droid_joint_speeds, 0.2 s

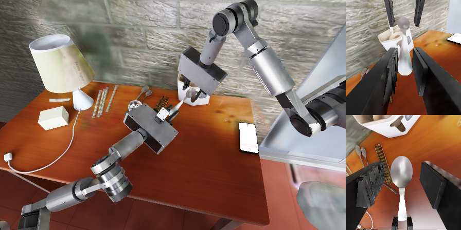R joints -9 90 77 -65 22 103 77, 665 -3 213, 33 18 -93, -49 -80 -34, 49. L joints 57 103 -46 -107 40 69 -26, 570 64 192, 86 -40 -32, -49 -80 -34, 20. Base. Head 6 48. Camera 174 4 621, 66 9 -74, 11 -99 -2

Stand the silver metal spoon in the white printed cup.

[-0.01, 0.01, -0.02, 0.02, 0.00, -0.03, 0.00, 0.30, 0.00, 0.00, 0.00, 0.00, 0.00, 0.00, 0.00, 1.00, 0.000, 0.000, 0.00, 0.00, 0.00]
